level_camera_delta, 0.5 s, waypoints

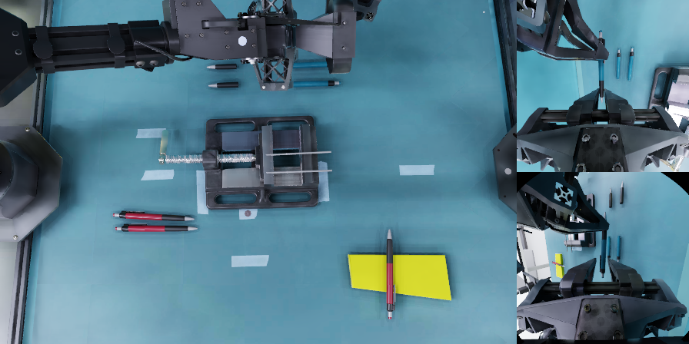R 93 656 378, -32 82 -48, -2 50 86, 25. L 18 665 371, 23 85 48, 1 50 -87, 8. Camera 782, -4 98 22, 100 4 0

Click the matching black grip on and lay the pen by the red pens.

R505489508499501500503 L502498500500501500492
